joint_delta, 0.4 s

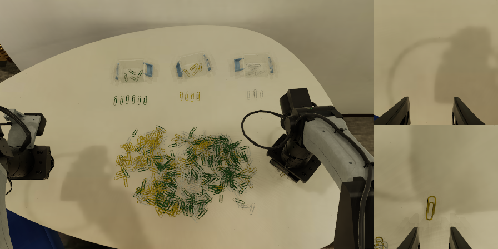R joints 6 98 61 -55 0 47, 279 -202 34, -4 0 -100, -66 -75 2, 27. L joints 30 79 62 -56 9 28, 265 349 129, 33 -1 -94, 0 -100 0, 40. Camera 3 -5 853, 44 4 -90, 2 -100 -4

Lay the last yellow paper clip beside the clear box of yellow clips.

R492497472538500572501 L500500500500500500501
